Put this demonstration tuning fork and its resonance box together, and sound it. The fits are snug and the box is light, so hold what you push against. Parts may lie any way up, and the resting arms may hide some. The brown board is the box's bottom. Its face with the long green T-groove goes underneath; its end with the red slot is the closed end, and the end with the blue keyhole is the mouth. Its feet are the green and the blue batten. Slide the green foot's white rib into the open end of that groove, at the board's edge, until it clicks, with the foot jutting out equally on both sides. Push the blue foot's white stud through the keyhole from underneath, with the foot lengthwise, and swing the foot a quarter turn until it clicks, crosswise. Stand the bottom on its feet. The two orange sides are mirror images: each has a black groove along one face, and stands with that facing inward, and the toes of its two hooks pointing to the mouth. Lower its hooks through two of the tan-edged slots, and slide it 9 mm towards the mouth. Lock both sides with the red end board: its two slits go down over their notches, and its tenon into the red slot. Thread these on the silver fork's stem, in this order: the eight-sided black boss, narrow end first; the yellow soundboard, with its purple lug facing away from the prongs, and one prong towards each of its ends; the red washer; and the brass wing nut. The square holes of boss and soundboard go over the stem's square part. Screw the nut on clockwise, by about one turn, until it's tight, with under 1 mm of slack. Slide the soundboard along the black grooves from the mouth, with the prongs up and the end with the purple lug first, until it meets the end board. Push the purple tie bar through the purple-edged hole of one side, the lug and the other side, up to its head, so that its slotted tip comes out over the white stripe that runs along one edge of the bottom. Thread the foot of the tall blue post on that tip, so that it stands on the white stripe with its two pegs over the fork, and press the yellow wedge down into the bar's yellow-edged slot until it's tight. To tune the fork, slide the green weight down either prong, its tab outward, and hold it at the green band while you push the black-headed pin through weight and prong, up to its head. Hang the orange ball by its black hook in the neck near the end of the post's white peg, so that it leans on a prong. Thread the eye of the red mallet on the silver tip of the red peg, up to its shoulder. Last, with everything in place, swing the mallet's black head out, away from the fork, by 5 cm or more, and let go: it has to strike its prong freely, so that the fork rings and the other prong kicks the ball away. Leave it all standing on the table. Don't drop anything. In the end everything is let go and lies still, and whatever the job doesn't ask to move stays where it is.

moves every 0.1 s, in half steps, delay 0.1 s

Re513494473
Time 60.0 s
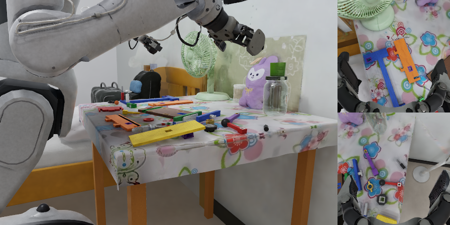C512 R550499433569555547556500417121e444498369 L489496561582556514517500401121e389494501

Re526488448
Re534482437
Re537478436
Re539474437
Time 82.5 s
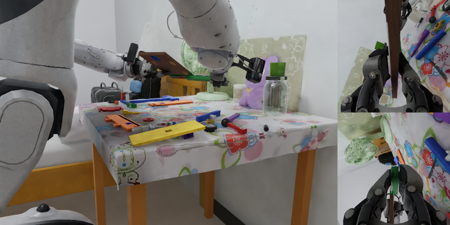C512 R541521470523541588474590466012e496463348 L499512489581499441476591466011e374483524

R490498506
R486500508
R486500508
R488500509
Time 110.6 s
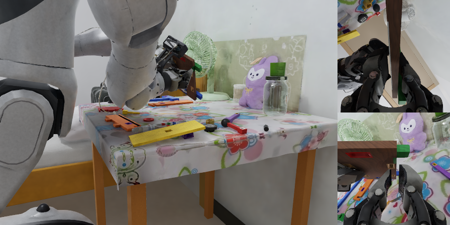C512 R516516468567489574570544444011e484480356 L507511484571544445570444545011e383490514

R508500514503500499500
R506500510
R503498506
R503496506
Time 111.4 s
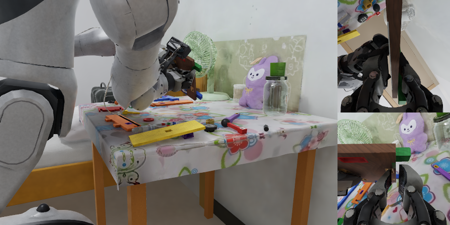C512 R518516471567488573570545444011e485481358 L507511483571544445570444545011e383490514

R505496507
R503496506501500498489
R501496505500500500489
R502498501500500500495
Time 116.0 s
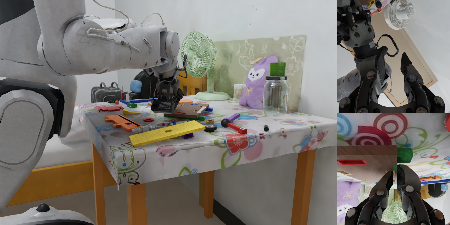C512 R501550481515587548406498534006e452498382 L498505491571544445570444545021e374474537

R498508503 Le501492510
R496506502
R497504501
R497504501
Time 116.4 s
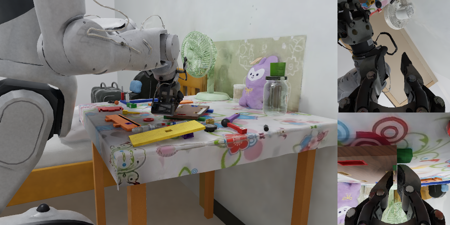C512 R501551481516586548406498534006e452498382 L498505491571544445570444545021e374473538

R497504501
R497504501
R497504501
R497504501
R497504501
R497504501
R497504501
R497504498
R497504498
R496504500500500500514 L491506492498496503540
R496504500500500500505 L481510485499492506540
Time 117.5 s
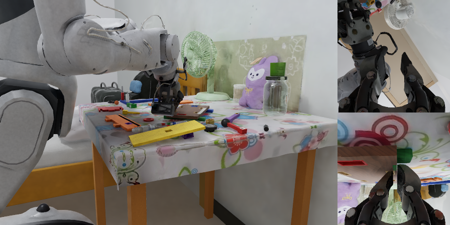C512 R501551481516586548406498534006e452498382 L498505491571544445570444545021e374473538

R497502498 L457520463500486516534
R500502496 L438530448499480525515
R495482485 L420546431500482539506
R492464474 L411560426503482550500
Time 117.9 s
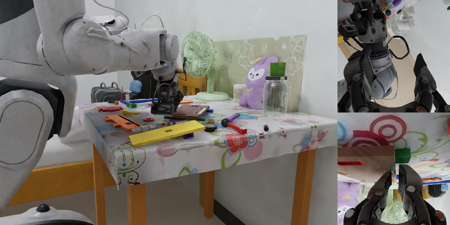C512 R500550481516586548406498534010e452498382 L488512485569556455571455554067e368475533

R495466481 L415566423508488553500
R498480487 L420572426512494555500
R498492492 L426578432523500557500e552558426
R500498496 L430586434528504560500e573558422
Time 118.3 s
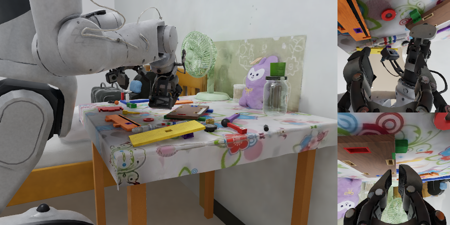C512 R499545478516586548406498534010e451498379 L470528472543584469580480557068e370482523

L448570442523508548500
L465552457519508534500
L480534475513504521500
L489524496514508512500
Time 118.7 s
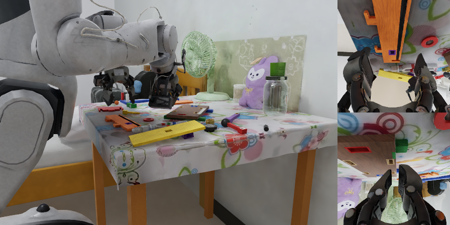C512 R499545478516586548406498534010e451498379 L460540462514597480584499554068e383489516

L497510501507504504500e548482537
Re509498496
Re509498496
hold
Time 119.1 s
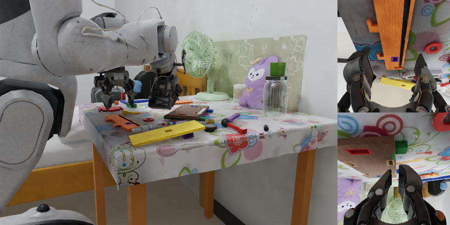C512 R499545477515586548406498534010e451498378 L458544462509599486586500552068e394486524

hold
R501498503
hold
L502514497
L503532495501502503500
L503548495e519498504
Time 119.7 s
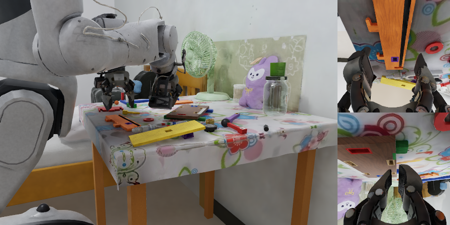C512 R499545477516586548406498534010e452498378 L458545461508599485586500551068e395486524

L506552494e522496506
L503538499
L502522501
L503508499500500500460
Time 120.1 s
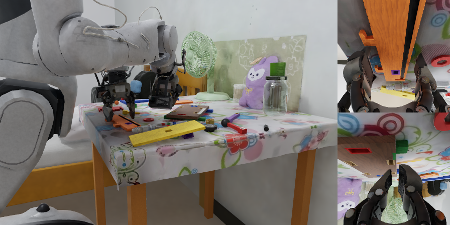C512 R499545478516586548406498534010e452498378 L459554460507599486586501551068e397485525

L500504500500500500460e516492512
L500502500500500500460e515492513
L502502504503500499464
L501502503502500501464
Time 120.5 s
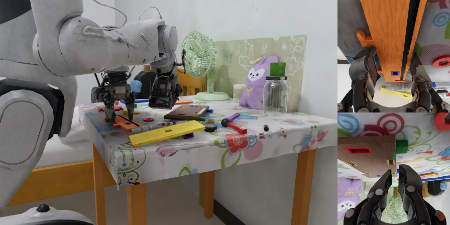C512 R499545478516586548406498534010e452498378 L459554460507599485586501551052e399485526

L501502503502500501464
hold
hold
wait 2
R501494494500492496514
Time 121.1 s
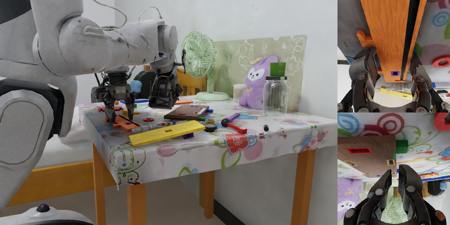C512 R499545478516586548406498534010e452498378 L459554460507599486586501551052e400485526

R504490489499486490514
R516478472500472477509
R524468458498458467500 Le514490515
R534460441497444454500 Le518488517
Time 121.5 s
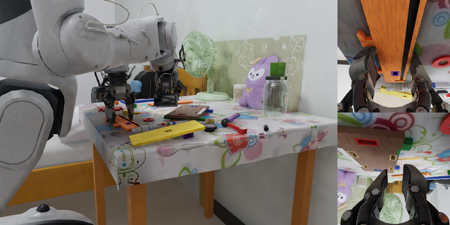C512 R500542476516585551403505522023e454498374 L459554460507599486586501551052e400485526

R537452436499434446500
R536454433498432443500
R535456435496432442500
R528458444495432441500 L498488503e513486517
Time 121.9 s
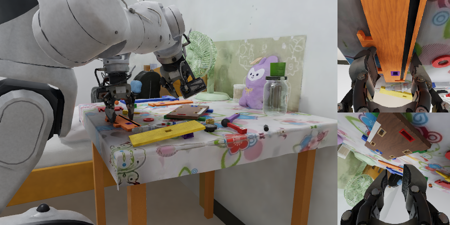C512 R507531464520576562415545473023e467488352 L460554460507599486586501551052e402483528

R526460451495432441500e574398416 L498474503e519482523
R519464463495430444500e570398434 L512450503501506491490
R522466466495430441500 L524436502500510484490
R516468479496432442500 L549442515503520467490
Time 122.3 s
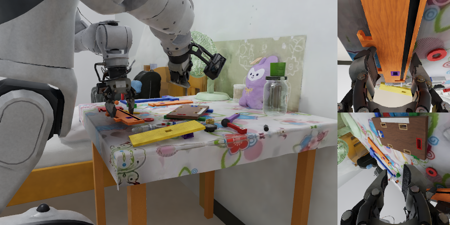C512 R510523457516568571463571440023e480470337 L460548461509599487587498550052e404480532

R510470490497432445500 L572450528505528452490e500462548
R506472501497432445500 L588448539507536440490e488450560
R504474509498432443500 L603438546509542429490
R500474521498432443500 L607436550511544425490
